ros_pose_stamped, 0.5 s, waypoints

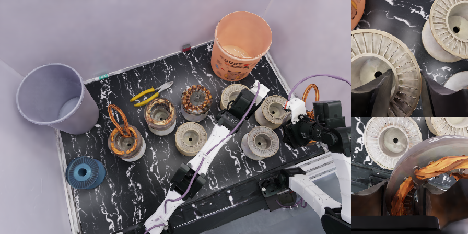R 165 -314 228, 41 14 -90, 28 -96 -2, 35. L 351 -266 125, 33 -76 -56, -91 -42 3, 39. Camera 122 145 1045, 29 -11 -95, -33 -94 0
right_pose: {position: {x: 0.1652, y: -0.3141, z: 0.2276}, orientation: {x: -0.965, y: -0.138, z: -0.221, w: 0.040}}
right_gripper: {position: 0.0351}
left_pose: {position: {x: 0.3508, y: -0.2664, z: 0.1245}, orientation: {x: 0.747, y: -0.470, z: 0.388, w: 0.264}}
left_gripper: {position: 0.0389}

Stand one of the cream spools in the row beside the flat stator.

right_pose: {position: {x: 0.1652, y: -0.3140, z: 0.2273}, orientation: {x: -0.965, y: -0.138, z: -0.220, w: 0.041}}
right_gripper: {position: 0.0000}
left_pose: {position: {x: 0.3592, y: -0.2655, z: 0.0892}, orientation: {x: 0.751, y: -0.486, z: 0.375, w: 0.245}}
left_gripper: {position: 0.0611}
